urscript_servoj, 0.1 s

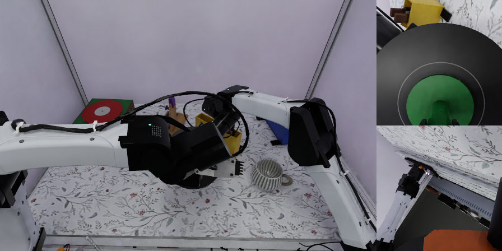R joints 39 137 124 -78 -64 49, 268 7 159, -59 70 -42, -44 -70 -56, 20. L joints -80 105 99 -57 -41 31, 191 -4 232, 69 -21 -69, -69 9 -71, 20. Camera -166 -6 654, 76 3 -65, 3 -100 -2
servoj([0.6757, 2.3863, 2.1615, -1.3651, -1.1163, 0.8575]) # right
rq_move(202) # right
servoj([-1.3883, 1.8385, 1.7214, -0.9884, -0.7108, 0.5394]) # left
rq_move(201) # left

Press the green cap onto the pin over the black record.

servoj([0.6706, 2.3777, 2.1551, -1.3538, -1.1060, 0.8620]) # right
rq_move(255) # right
servoj([-1.3944, 1.8461, 1.7352, -0.9945, -0.7211, 0.5375]) # left
rq_move(255) # left
